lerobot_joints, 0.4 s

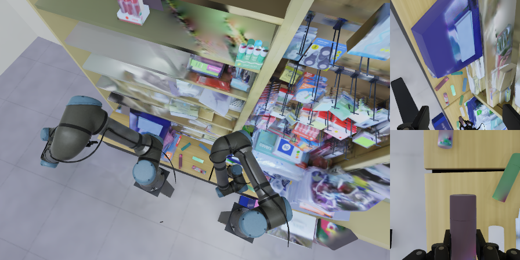R joints -45 -188 -115 39 95 -49, 311 -134 125, 2 15 -99, 100 7 3, 31. L joints 16 -119 -109 -77 71 37, 100 740 586, 48 -42 -77, 81 -12 57, 88. Camera -68 -25 1875, 34 15 -93, 41 -91 0
{"right_j1.pos": -45.0, "right_j2.pos": -188.4, "right_j3.pos": -115.0, "right_j4.pos": 38.7, "right_j5.pos": 94.8, "right_j6.pos": -49.4, "right_grip.pos": 36, "left_j1.pos": 16.2, "left_j2.pos": -119.2, "left_j3.pos": -109.0, "left_j4.pos": -77.2, "left_j5.pos": 71.4, "left_j6.pos": 37.3, "left_grip.pos": 100}

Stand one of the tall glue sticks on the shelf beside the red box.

{"right_j1.pos": -44.2, "right_j2.pos": -179.9, "right_j3.pos": -123.1, "right_j4.pos": 42.9, "right_j5.pos": 96.4, "right_j6.pos": -45.4, "right_grip.pos": 0, "left_j1.pos": 16.2, "left_j2.pos": -119.2, "left_j3.pos": -109.0, "left_j4.pos": -77.2, "left_j5.pos": 71.4, "left_j6.pos": 37.3, "left_grip.pos": 100}
